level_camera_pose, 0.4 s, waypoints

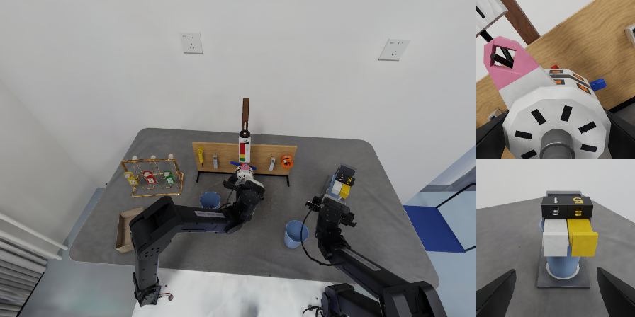R 372 699 407, 50 26 83, 86 0 -52, 69. L 29 664 496, 4 15 99, 84 54 -12, 74. Camera 845, 1 75 67, 100 -1 0
R593675352550526583586500448069 L507666374504515599584554488074

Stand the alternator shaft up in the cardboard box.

L506662368502512599586550492062
